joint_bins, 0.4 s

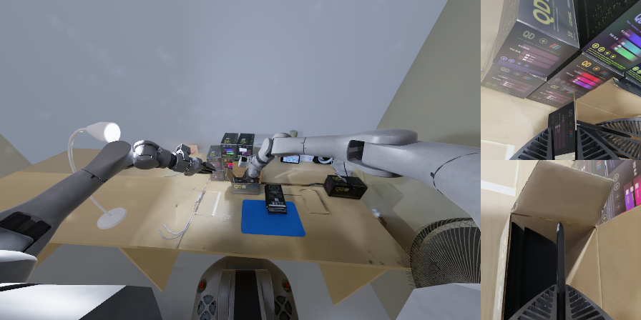R joints 10 -30 -99 -81 31 -36 28, 538 -4 94, 41 33 -85, 91 -6 41, 4. L joints 48 58 17 -101 -122 49 33, 479 178 197, 58 -50 -64, -4 -81 59, 21. Base. Camera -114 24 644, 84 0 -54, 0 -100 0

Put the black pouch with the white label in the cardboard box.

128 128 128 128 128 128 128 1 128 128 128 128 128 128 128 25 128 128 128
